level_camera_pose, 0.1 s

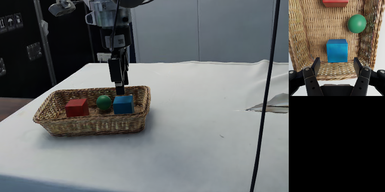R -85 296 788, 1 100 -1, 9 1 100, 70. Camera 388, -4 38 92, 100 9 0
R479574447501600499509501600070

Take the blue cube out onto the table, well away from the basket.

hold
